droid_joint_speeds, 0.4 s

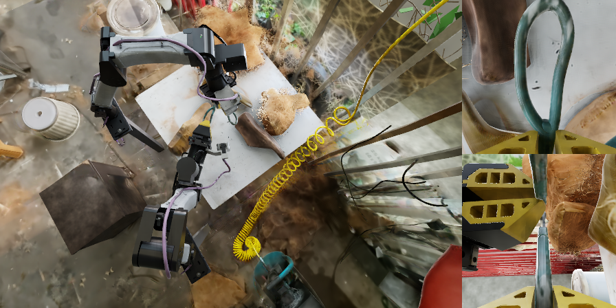R joints 51 102 29 72 8 90, 296 17 165, 74 68 -2, -1 -2 -100, 9. L joints -28 126 125 -79 19 60, 381 46 172, -1 -37 -93, -100 0 1, 9. Camera 236 -235 912, 10 16 -98, 85 -53 0

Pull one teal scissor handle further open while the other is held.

[0.24, 0.07, 0.12, -0.05, 0.52, 0.00, 1.00, 0.00, 0.00, -0.01, 0.00, 0.00, 0.00, 1.00]
